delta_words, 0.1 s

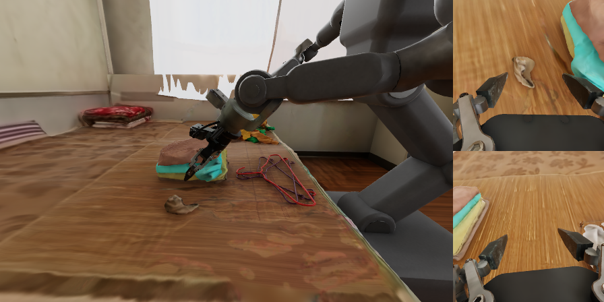R 5 187 1145, -76 65 -4, -6 -1 100, 87. L -97 243 521, -56 79 25, 37 -4 93, 88. Camera 364, 0 32 95, 100 -1 0

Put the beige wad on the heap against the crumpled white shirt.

R right 0 tipaway 0 open 1 L left 27 up 1 near 7 tipnear 3 ccw 5 tipright 1 close 1
